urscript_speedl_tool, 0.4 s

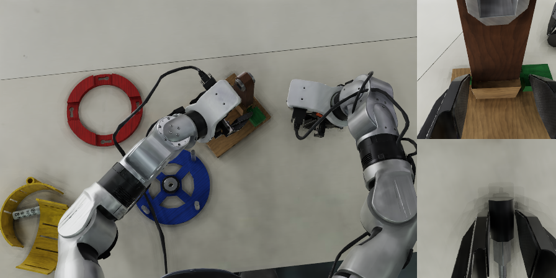R 182 903 279, -37 93 8, 22 0 98, 20. L 55 867 301, 68 51 53, 59 5 -81, 53. Camera 919, 0 97 26, 100 0 0

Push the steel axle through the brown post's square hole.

speedl(in_tool([0.000, 0.000, 0.000, 0.00, 0.00, 0.00]), a=5) # right
rq_move(255) # right
speedl(in_tool([-0.003, 0.002, 0.002, 0.00, -0.01, 0.00]), a=5) # left
rq_move(88) # left
